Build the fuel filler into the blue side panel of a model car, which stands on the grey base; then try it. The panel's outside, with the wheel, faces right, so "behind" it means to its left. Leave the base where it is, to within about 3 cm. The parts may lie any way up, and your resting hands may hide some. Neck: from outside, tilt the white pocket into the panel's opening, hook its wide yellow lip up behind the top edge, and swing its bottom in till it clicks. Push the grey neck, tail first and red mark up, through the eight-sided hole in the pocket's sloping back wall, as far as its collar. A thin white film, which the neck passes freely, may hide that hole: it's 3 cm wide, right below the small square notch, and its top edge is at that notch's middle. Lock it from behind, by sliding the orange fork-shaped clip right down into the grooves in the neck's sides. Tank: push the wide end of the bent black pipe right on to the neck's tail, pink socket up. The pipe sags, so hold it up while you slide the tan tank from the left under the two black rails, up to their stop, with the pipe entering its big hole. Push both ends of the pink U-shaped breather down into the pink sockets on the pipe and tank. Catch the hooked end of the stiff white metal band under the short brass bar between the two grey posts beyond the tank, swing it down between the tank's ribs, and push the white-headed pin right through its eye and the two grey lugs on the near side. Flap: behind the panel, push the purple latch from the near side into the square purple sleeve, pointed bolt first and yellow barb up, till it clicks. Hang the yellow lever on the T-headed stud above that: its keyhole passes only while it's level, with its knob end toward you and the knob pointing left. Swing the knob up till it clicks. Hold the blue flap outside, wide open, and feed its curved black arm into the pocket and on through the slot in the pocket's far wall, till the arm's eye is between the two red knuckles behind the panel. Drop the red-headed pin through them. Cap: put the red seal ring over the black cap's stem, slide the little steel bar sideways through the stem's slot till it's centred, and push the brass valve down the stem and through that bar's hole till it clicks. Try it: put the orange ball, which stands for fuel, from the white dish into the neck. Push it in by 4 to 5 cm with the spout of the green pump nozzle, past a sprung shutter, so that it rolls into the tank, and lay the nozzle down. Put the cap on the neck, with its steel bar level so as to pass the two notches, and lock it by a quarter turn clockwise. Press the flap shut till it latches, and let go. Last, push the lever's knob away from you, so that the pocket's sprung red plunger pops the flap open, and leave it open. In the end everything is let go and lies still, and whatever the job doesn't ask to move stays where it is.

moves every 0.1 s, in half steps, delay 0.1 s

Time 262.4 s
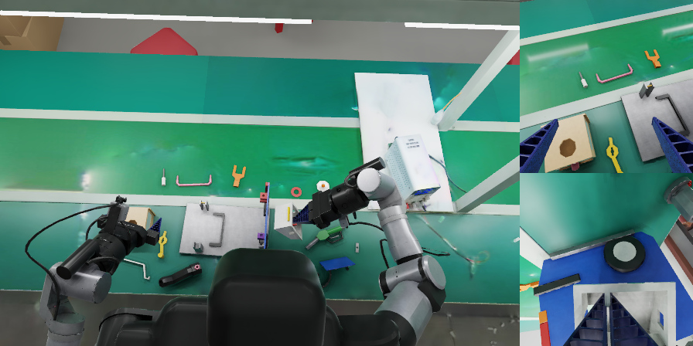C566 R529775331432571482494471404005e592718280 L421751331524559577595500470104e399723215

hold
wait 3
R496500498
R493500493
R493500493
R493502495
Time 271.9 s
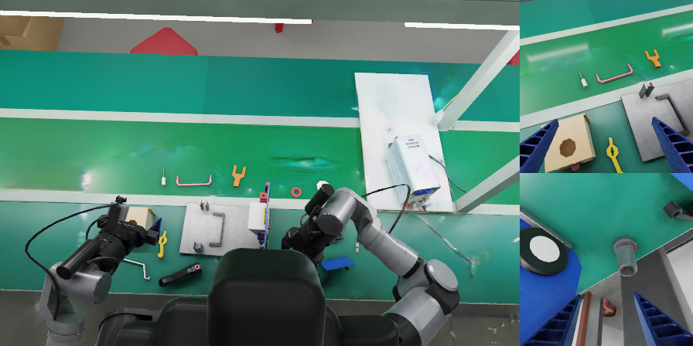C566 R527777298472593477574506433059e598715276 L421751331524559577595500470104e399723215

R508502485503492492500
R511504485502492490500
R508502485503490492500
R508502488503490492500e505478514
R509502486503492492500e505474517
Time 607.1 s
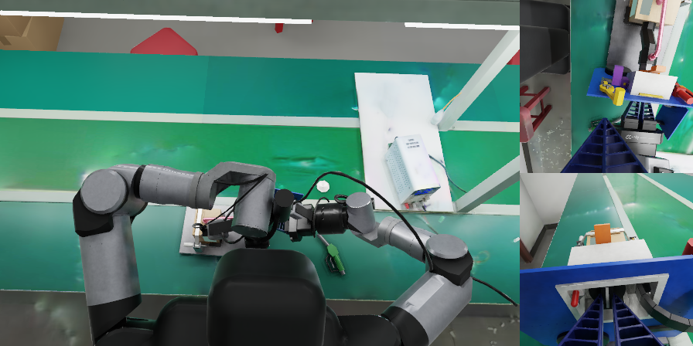C566 R506768329407535505508507599014e603697283 L502730307497600501489499599000e436660310

R523490498500500500506
R547482498
R557480502504502499500
R552482504507502499500
R546490515517502495500
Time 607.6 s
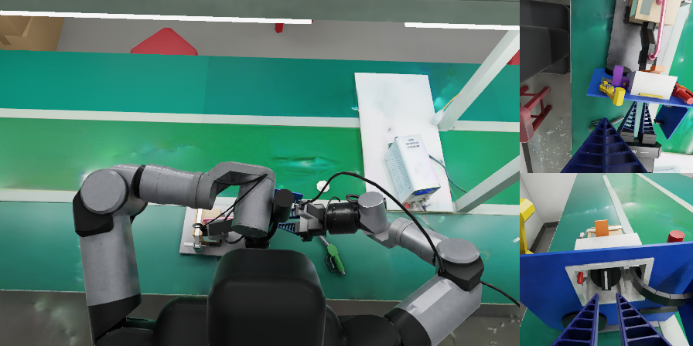C566 R516765329407536507509504600021e607694280 L502730307497600501489499599000e436660310

R543496526529504493500
R543500529533506492500
R543502529533506492500
R541500527534506490479
R543500529534506490479
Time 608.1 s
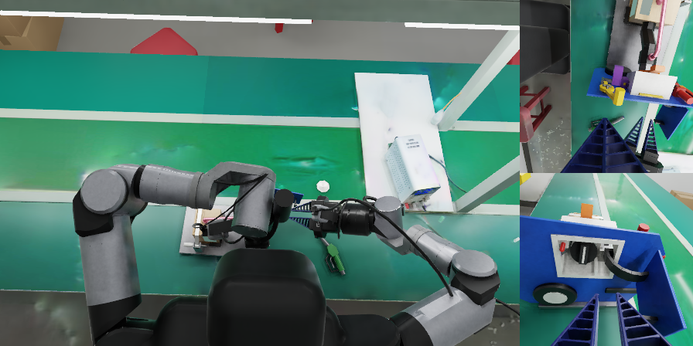C566 R527765336411539522512473596008e612694272 L502730307497600501489499599000e436660310

R543500529533506492493e513526455
R543500532533506492500e511534452
R545500535534508493500
R547502533534508490500
R542502537530508491500
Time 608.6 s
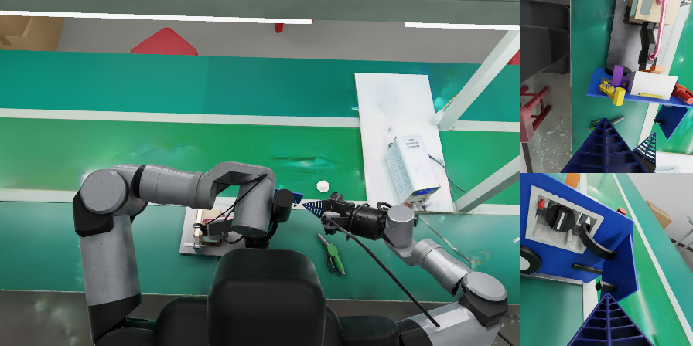C566 R538766344415537538512443581000e614700264 L502730307497600501489499599000e436660310

R536500545527506494500
R508500553514504498500e481536509
R479500557e475530529
R461492525
R461496487
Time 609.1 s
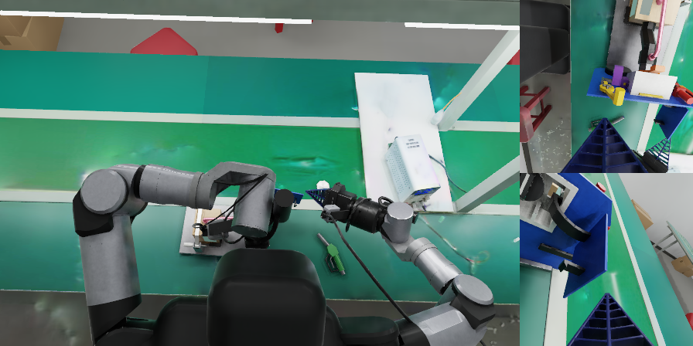C566 R537766355418534546513433573000e611706263 L502730307497600501489499599000e436660310

R467502449
R482502436
R485500433
R480496434
R473496438
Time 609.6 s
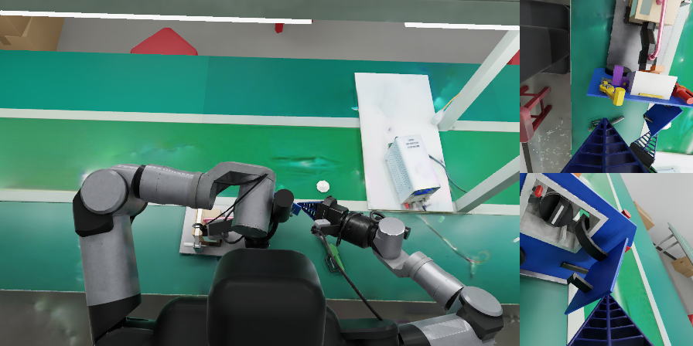C566 R531767340418535545512433573000e614705256 L502730307497600501489499599000e436660310

R469496442
R463496450
R465498462
R470500468
R482500481
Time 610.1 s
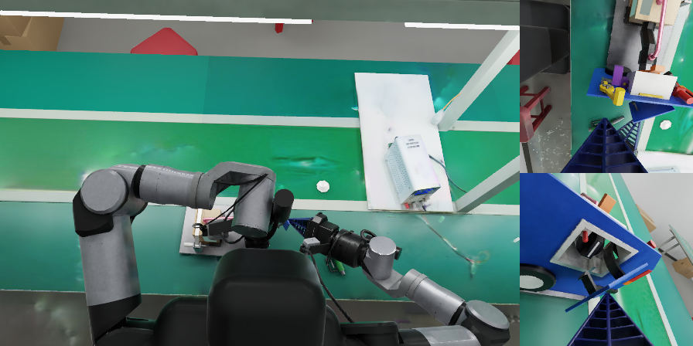C566 R523766329418534545512433573000e615705250 L502730307497600501489499599000e436660310

R485500487
R484500488
R481500488
R485500489
R486498491
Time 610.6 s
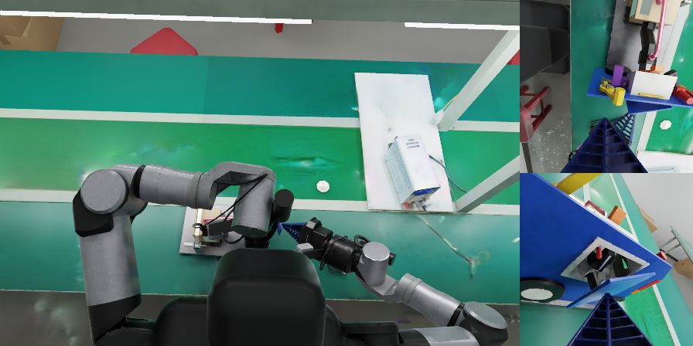C566 R519767326418534545512433574000e615706250 L502730307497600501489499599000e436660310

R488498492
R488498492
R489498494
R492498494
R494498497
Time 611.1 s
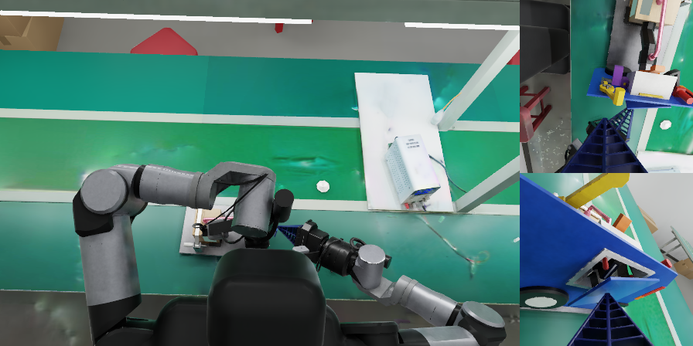C566 R516766324418534545512433574000e615707250 L502730307497600501489499599000e436660310

hold
hold
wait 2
R496500498
R492500497
R487500495
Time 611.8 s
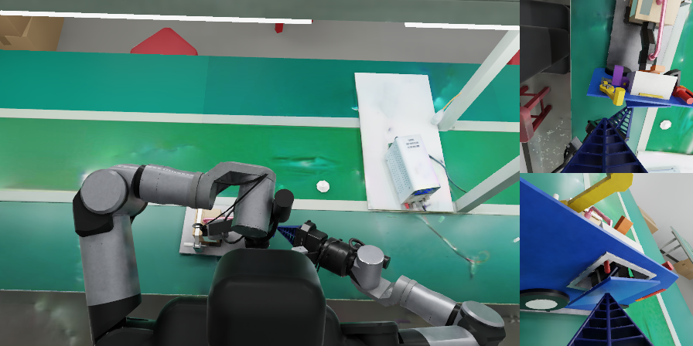C566 R515767324418534545512433573000e614707250 L502730307497600501489499599000e436660310

R486498497
R487498498
R487500498
R487500495
R486498494499500499500
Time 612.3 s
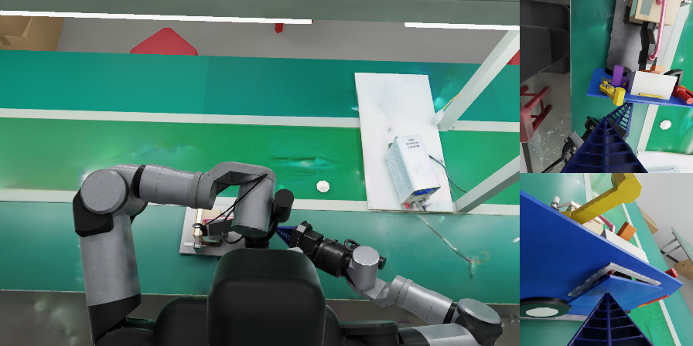C566 R512767324418535545512433573000e614708252 L502730307497600501489499599000e436660310

R490498495
R489498494
R486498494
R489498497
R490496495
